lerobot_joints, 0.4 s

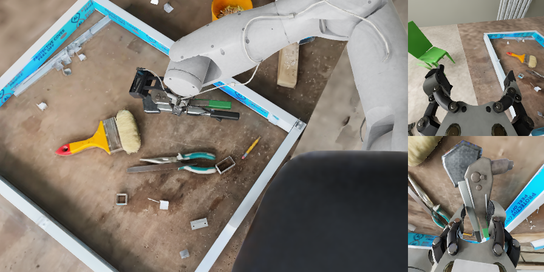R joints -163 38 149 -96 12 29 55, 451 -284 66, 17 -1 -99, 22 -98 5, 49. L joints 84 -85 -122 -126 51 -32 -62, 457 338 259, 92 -27 -27, -27 -96 4, 121. Camera 211 25 945, 15 -28 -95, -88 -48 0
{"right_j1.pos": -162.7, "right_j2.pos": 37.6, "right_j3.pos": 149.2, "right_j4.pos": -96.0, "right_j5.pos": 12.2, "right_j6.pos": 29.4, "right_j7.pos": 55.1, "right_grip.pos": 41, "left_j1.pos": 83.8, "left_j2.pos": -85.4, "left_j3.pos": -122.2, "left_j4.pos": -126.1, "left_j5.pos": 50.5, "left_j6.pos": -32.3, "left_j7.pos": -62.1, "left_grip.pos": 100}

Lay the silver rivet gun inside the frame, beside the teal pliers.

{"right_j1.pos": -164.1, "right_j2.pos": 40.1, "right_j3.pos": 145.4, "right_j4.pos": -93.4, "right_j5.pos": 14.9, "right_j6.pos": 28.2, "right_j7.pos": 49.2, "right_grip.pos": 4, "left_j1.pos": 83.8, "left_j2.pos": -85.4, "left_j3.pos": -122.2, "left_j4.pos": -126.1, "left_j5.pos": 50.5, "left_j6.pos": -32.3, "left_j7.pos": -62.1, "left_grip.pos": 100}
